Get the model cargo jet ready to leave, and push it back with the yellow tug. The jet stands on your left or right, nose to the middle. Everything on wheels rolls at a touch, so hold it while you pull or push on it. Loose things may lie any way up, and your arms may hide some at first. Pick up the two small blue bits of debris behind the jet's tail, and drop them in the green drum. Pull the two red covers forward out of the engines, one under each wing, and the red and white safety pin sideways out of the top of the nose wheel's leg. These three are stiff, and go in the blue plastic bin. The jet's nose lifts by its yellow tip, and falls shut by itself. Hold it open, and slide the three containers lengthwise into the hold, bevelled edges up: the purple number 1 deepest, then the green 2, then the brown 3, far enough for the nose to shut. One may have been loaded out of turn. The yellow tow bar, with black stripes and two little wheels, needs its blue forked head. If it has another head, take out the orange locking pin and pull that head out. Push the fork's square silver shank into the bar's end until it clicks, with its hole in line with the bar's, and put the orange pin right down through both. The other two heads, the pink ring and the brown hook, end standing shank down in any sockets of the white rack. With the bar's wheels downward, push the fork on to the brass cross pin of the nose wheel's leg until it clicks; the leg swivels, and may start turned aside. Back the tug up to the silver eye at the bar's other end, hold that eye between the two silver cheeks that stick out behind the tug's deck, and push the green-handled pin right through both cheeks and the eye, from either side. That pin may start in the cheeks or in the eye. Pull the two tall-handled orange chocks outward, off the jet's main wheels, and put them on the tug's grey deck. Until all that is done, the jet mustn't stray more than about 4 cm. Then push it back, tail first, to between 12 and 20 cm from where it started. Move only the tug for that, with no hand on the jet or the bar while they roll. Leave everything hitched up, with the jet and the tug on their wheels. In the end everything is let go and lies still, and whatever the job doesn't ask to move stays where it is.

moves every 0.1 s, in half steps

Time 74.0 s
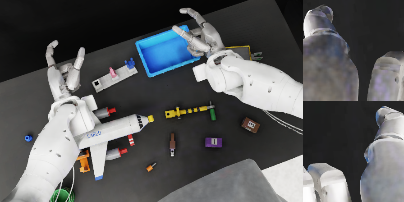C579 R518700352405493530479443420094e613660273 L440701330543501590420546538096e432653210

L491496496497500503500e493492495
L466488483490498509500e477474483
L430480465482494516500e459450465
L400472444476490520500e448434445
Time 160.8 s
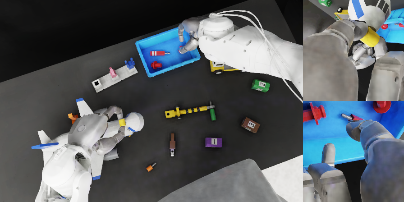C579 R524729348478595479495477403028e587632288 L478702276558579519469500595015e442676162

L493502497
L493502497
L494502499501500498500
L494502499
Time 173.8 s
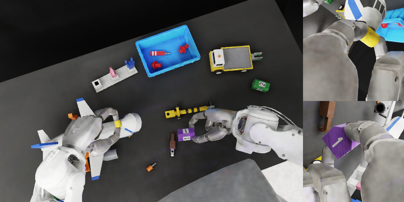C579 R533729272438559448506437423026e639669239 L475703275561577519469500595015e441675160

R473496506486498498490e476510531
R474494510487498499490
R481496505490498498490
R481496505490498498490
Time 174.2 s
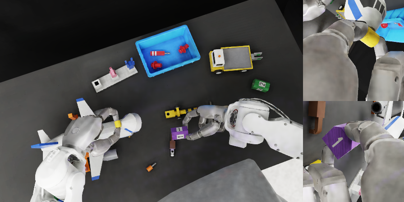C579 R528728273440554441505430429026e634671244 L475703275561577519469500595015e441675160

R475498507486498498490e478500536
R472496505486498498490e479480559
R480496511492498499490
R479496513489498500490
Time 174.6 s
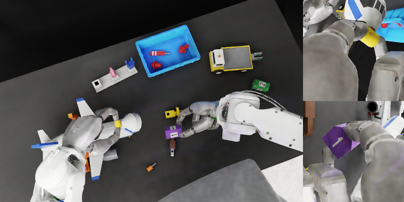C579 R523728274441548435506422437026e630669253 L475703275561577519469500595015e441675160

R473498506486498498490e474476554
R472496510486498498490e472474555
R475494513487498499490
R474494510487498499490
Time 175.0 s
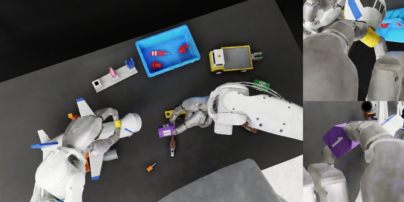C579 R517728276443541429505416447026e624666262 L475703275561577519469500595015e441675160

R473498506486498498490
R473496508486498498490
R483496504492498499490e478480530
R482496505492498499490
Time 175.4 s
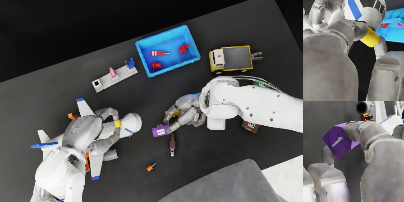C579 R513727277445535425505411455026e618663269 L475703275561577519469500595015e441675160

R476498509486498498490
R472498505483496499490
R482498505489498500490
R483498504490498498490e473482523
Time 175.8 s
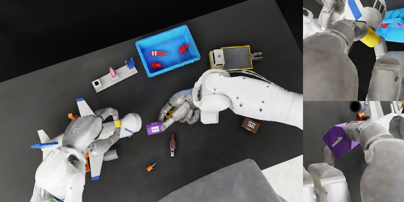C579 R508727278446528420504407465026e611662273 L475703275561577519469500595015e441675160

R481498505486498496490e465480526
R477494508487498499490
R481498503487498499490
R488498502494498499490
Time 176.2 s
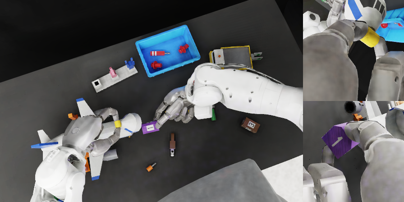C579 R504727279447521418503404473026e604660277 L475703275561577519469500595015e441675160

R488498502494498499490
R488500502489498500490e468480519
R486498503489498500490e466478518
R486496507492498499490
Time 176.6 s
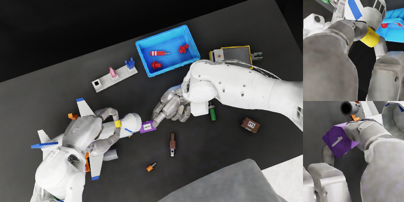C579 R502727280448515416503402481026e598657279 L475703275561577519469500595015e441675160

R488498502492498499490
R491498501492498499490
R491498501492498499490e471480512
R491498501492498499490e470476515
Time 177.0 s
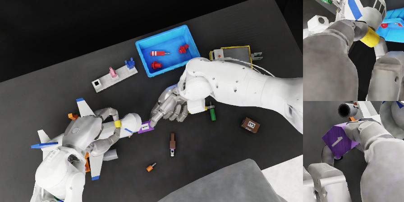C579 R500727280449510414501401487026e593656281 L475703275561577519469500595015e441675160

R491494507494498499490
R491498501493498501490
R492500499494498499490
R494500499492500499490e472482510
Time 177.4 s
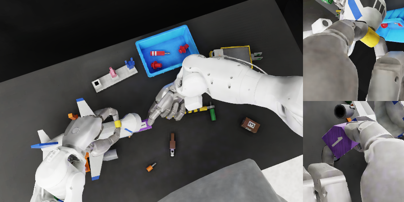C579 R499727280450506413501400493026e589655281 L475703275561577519469500595015e441675160

R493498501492500499490e467478510
R491494505
R494498499494498499490
R493498501491498501490
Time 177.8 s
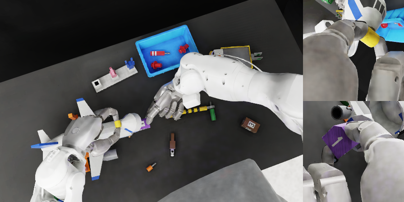C579 R497726281451502413501400498026e583653282 L475703275561577519469500595015e441675160

R492500499492498499490e466490503
R494500499492498499490e463484504
R494496504
hold
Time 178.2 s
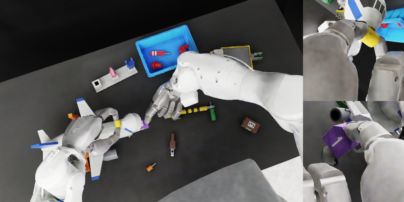C579 R496727281452498413500400502026e579652282 L475703275561577519469500595015e441675160

hold
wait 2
R494498499503504499490
R489498500503508497490
R489500500503506497490
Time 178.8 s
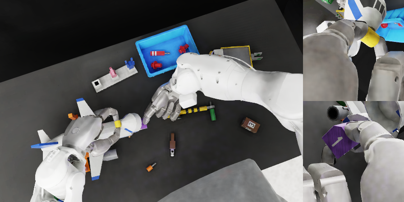C579 R495726281449500414499400500026e579651283 L475703275561577519469500595015e441675160

R487500499e479480504
R488500497e470478504
R488498497
R490498498
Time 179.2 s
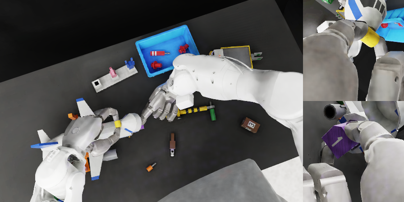C579 R492726280448501414499400500026e575648283 L475703275561577519469500595015e441675160

R490500498
R492500499e477486499
R493500497e476482500
R492498499
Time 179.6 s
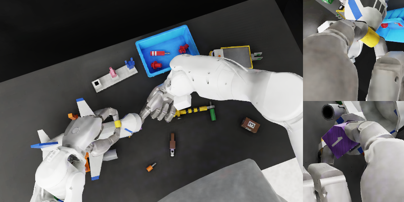C579 R491726280448501414498400500026e572646283 L475703275561577519469500595015e441675160

R493498497
R494500498
R494500499
R494500498e481490498
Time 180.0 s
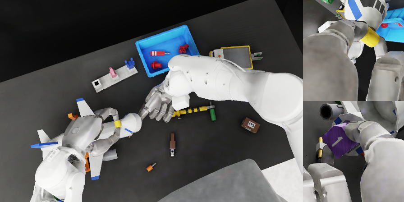C579 R489726279448501415498400500026e570646283 L475703275561577519469500595015e441675160

R494500498e479488498
R492498499
R492498499
R492500499
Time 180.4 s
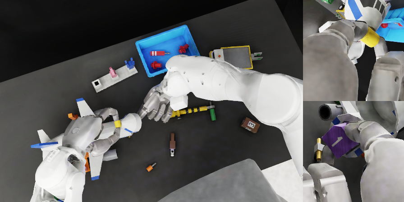C579 R488726279448501414498400500026e568645282 L475703275561577519469500595015e441675160

R493500497
R494500498
hold
hold
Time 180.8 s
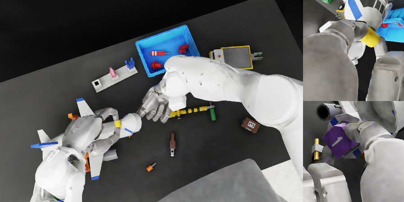C579 R487726279448501414498400500026e567645282 L475703275561577519469500595015e441675160

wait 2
R500500500500500500522
R500500500500500500522
R500500500500500500517
hold
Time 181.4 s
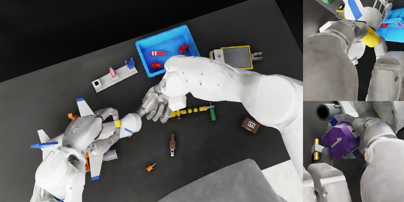C579 R487726279448501414498400500042e567645282 L475703275561577519469500595015e441675160

hold
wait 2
R506500502
R508500506
R508500508
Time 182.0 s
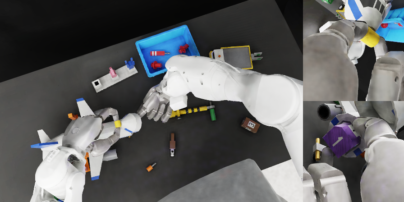C579 R488726279448501414499400500043e568645282 L475703275561577519469500595015e441675160

R507500505
R507500505
R506498507
R506500507
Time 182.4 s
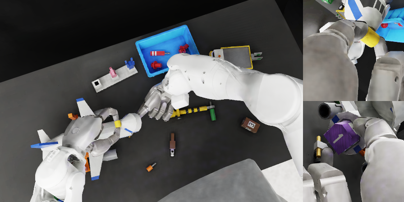C579 R489726281448501414499400500043e568645282 L475703275561577519469500595015e441675160

R507500505e491492501
R507500503e491492501
R503498503
R505500504
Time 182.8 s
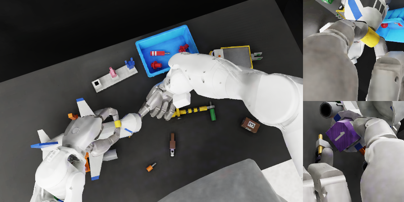C579 R490726281448501414498400500043e567644282 L475703275561577519469500595015e441675160

R506500507
R506500507
R507500505
R506500502
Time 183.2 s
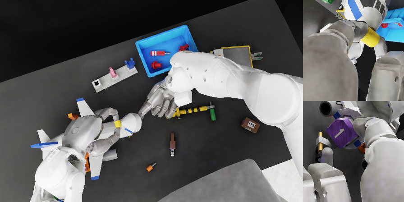C579 R491726282448501415499400500043e568644283 L475703275561577519469500595015e441675160

hold
hold
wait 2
R507502505e506500502
R524502515503504497500e525494508
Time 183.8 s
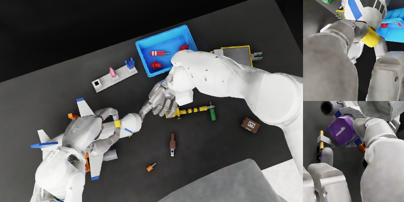C579 R493726283448502415498400499043e570643283 L475703275561577519469500595015e441675160

R544502525506510496500e552484516
R557494540509516495500e575476519
R568484545513518495500e595470517
R571470548520518498500e609464510
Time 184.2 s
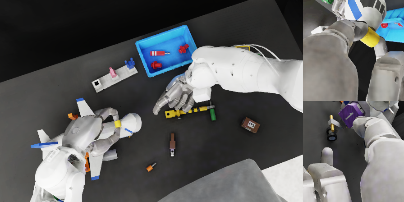C579 R506724291440511421494401491043e587638286 L475703275561577519469500595015e441675160

R567456551524518504500e617464500
R560440554529518508500e621464487
R552424555535520509500e622464474
R546412555538520512500e616468463
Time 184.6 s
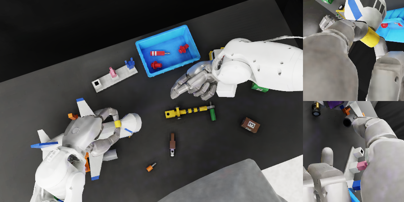C579 R518710301429525434497405468043e612631283 L475703275561577519469500595015e441675160

R543406551540518513500e604474456
R537408544540518513500e590478452
R530416537536516513500e572486455
R523434527527512509500e551492463
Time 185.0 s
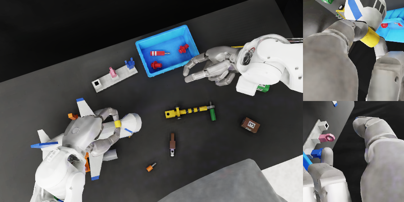C579 R525691309419534451500418443043e630627274 L475703275561577519469500595015e441675160

R514462517515508504500e528496480
R506486507506502502500e509498493
hold
hold
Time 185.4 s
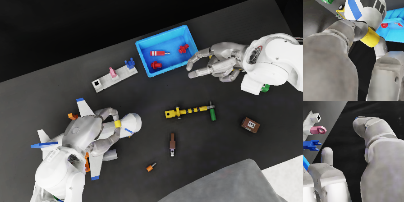C579 R527688311418534454501421439043e633626271 L475703275561577519469500595015e441675160

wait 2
R504508506502504501500e501502498
R518526525506512501500e506510496
R540554548513522501500e511522490
R565578561520528500500e516530483
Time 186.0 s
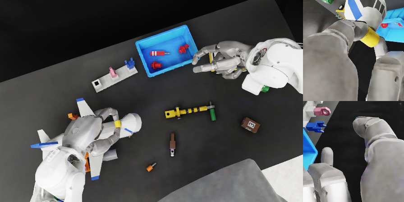C579 R533696319413537468494426433043e635629270 L475703275561577519469500595015e441675160

R590594563526532496500e521532476
R617604557534532491500e525534472
R639608542539526484500e528532466
R653604520542520479500e528526464
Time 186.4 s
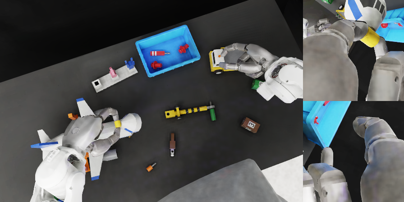C579 R560718330413549499473449418043e640636263 L475703275561577519469500595015e441675160

R657592496543512475500e527520462
R653578474543502471500e527514462
R638562457539492469500e524508465
R619548447532486470500e520502469
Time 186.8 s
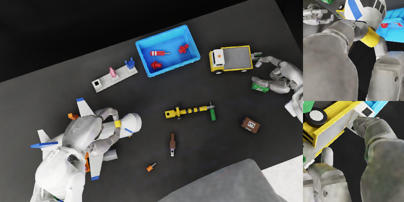C579 R591733324425564516467485407043e646639256 L475703275561577519469500595015e441675160

R595536445526484474500e517500475
R568524453519486480500e512500481
R539514471509492489500e507498490
R513504490e502500496
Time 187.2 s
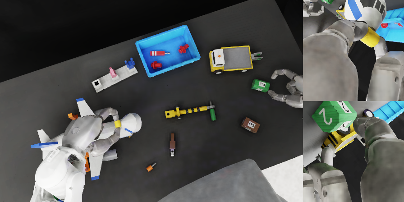C579 R603737316431571518474499403043e648639252 L475703275561577519469500595015e441675160

hold
hold
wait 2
R500506500
R498512499
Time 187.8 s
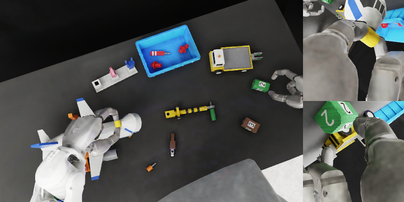C579 R603738316432571518474500403043e648639253 L475703275561577519469500595015e441675160

R494512498
R494510498
R496508498
R498508499
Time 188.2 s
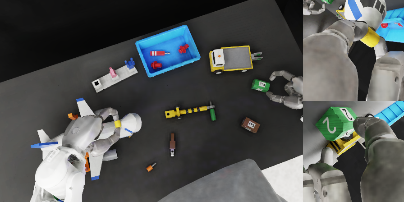C579 R603740316432571518474500403043e647641253 L475703275561577519469500595015e441675160

R498508499500502500500
R496506498
R498506499
R498506499
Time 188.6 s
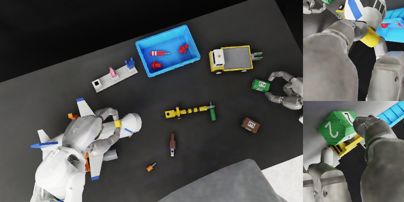C579 R602741316432571519473500404043e646642254 L475703275561577519469500595015e441675160

R496506498e501512492
R498508499e502512490
R501512494
R496508498
